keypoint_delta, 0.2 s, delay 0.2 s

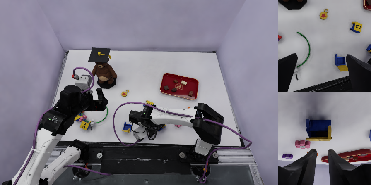R 114 887 337, 22 95 21, -61 -3 79, 18. L -194 698 379, 32 54 78, 94 -24 -22, 87. Camera 949, 0 86 52, 100 0 0

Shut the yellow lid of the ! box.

R500526498504497500510499494 L500500500500500500500499500
